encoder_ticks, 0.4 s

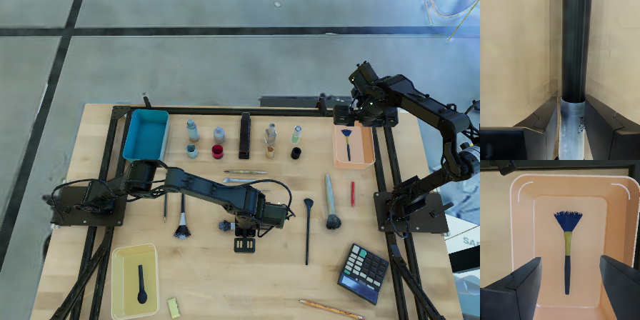R joints -62 86 60 -56 4 28, 258 -342 116, 16 -1 -99, -2 -100 0, 43. L joints -6 133 104 -60 -1 -6, -56 16 24, 0 0 -100, -100 1 0, 18. Camera -297 22 1046, 41 1 -91, 2 -100 0
1343,3025,2736,1414,2098,2363,43,1977,3561,3229,1363,2042,1976,18

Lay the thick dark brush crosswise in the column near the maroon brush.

1343,3025,2736,1414,2098,2363,43,1976,3571,3230,1367,2042,1979,33
